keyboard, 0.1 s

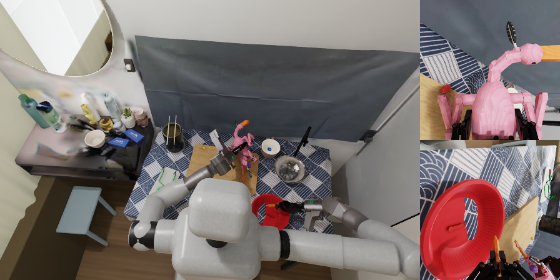R 313 1126 388, -70 66 26, -62 -75 23, 4. L 159 1095 700, 46 52 72, 67 -73 10, 62. Camera 1243, 0 83 56, 100 0 0

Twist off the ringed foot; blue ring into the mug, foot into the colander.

R> f10 s1 x4 L> x41
